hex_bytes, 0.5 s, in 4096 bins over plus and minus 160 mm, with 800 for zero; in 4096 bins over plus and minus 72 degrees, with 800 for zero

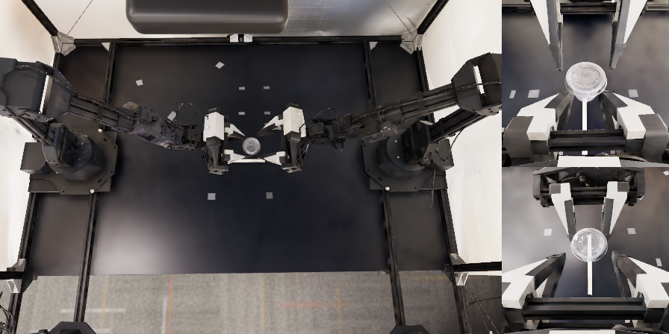R 28 837 313, -86 50 -1, -1 1 100, 57. L -6 862 313, 89 45 1, 2 0 -100, 30. Camera 975, 0 96 29, 100 0 0

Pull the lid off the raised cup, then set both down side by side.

83C8098647F97F37FA0157F98017FE801803802FFF
